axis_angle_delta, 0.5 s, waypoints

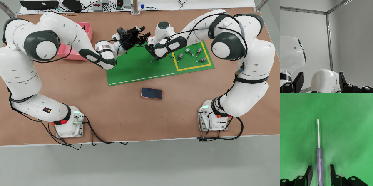R 467 -156 16, 0 0 -100, 80 60 0, 34. L 424 -47 365, 14 -83 54, -9 54 84, 64. Camera -174 26 1018, 31 -2 -95, -4 -100 1

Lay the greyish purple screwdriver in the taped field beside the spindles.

right position: 0.0 0.0 0.1; gripper: 0.0
left position: 0.0 0.0 0.0; rotation: -0.16 -0.98 -0.13 0.1; gripper: 6.4
